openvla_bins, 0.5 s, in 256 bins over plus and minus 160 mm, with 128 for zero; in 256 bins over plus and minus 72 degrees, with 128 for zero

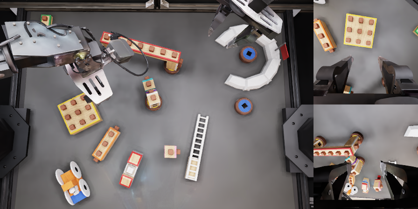R 151 -157 551, -37 28 89, 85 50 19, 50. L -180 -44 599, -18 24 95, -58 -81 9, 53. Camera 712, 0 -14 -99

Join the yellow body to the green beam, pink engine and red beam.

128 128 128 128 128 128 230 103 148 159 125 128 137 244
